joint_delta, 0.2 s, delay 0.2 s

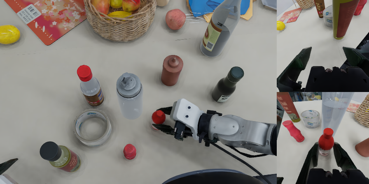R joints -66 -61 93 -7 65 -14 4, 273 -12 45, 39 81 -44, 90 -43 0, 32. L joints 27 47 38 -3 -20 -7 -65, 178 292 54, 65 -48 -59, -70 -68 -22, 82. Camera 99 58 668, 37 -4 -93, -12 -99 0

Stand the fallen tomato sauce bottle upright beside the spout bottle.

R503501497499498504500519
